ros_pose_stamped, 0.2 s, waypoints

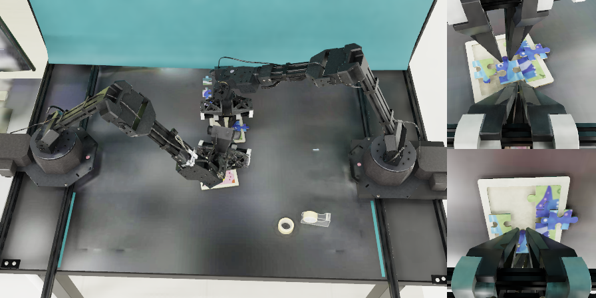R 136 -8 29, 0 0 -100, 10 -99 0, 6. L 86 -17 16, 89 -19 -42, -19 -98 3, 0. Camera -773 -23 1254, 56 1 -83, 3 -100 0
right_pose: {position: {x: 0.1356, y: -0.0076, z: 0.0288}, orientation: {x: -0.999, y: -0.051, z: -0.002, w: 0.001}}
right_gripper: {position: 0.0062}
left_pose: {position: {x: 0.0858, y: -0.0173, z: 0.0156}, orientation: {x: 0.840, y: -0.074, z: 0.534, w: 0.063}}
left_gripper: {position: 0.0000}

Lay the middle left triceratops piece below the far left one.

right_pose: {position: {x: 0.1695, y: -0.0037, z: 0.0447}, orientation: {x: -0.999, y: -0.048, z: 0.004, w: -0.009}}
right_gripper: {position: 0.0000}
left_pose: {position: {x: 0.0837, y: -0.0098, z: 0.0041}, orientation: {x: 0.846, y: -0.079, z: 0.526, w: 0.050}}
